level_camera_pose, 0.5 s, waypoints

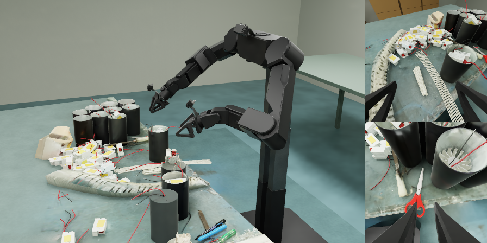R -162 722 2156, -65 74 -20, -28 1 96, 28. L -8 665 1720, -88 44 16, 18 0 98, 98. Camera 866, 0 34 94, 100 0 0
R459681789435574480472501596028 L498666680412544516518500598098

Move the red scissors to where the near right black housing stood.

R464675792433571476466499594028 L498666680412544516518501598100
